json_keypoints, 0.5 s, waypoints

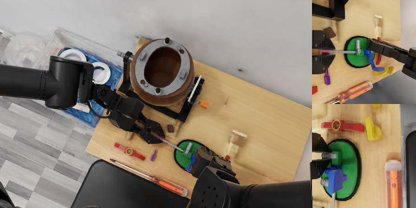R 315 -129 28, 35 -1 -94, 0 100 0, 14. L 297 26 32, -5 -77 -64, -100 7 0, 10. Camera 211 -4 884, 21 9 -97, 42 -91 0
{"right": {"points": [273.1, -127.9, 140.9, 314.7, -145.5, 28.4, 314.8, -111.6, 28.3]}, "left": {"points": [304.0, 118.2, 108.8, 282.2, 27.0, 32.4, 312.6, 24.9, 32.3]}}

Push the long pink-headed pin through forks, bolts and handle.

{"right": {"points": [273.1, -127.9, 140.9, 314.8, -138.6, 28.4, 314.9, -118.6, 28.3]}, "left": {"points": [303.4, 99.9, 109.4, 286.9, 8.3, 32.9, 306.8, 7.0, 32.9]}}
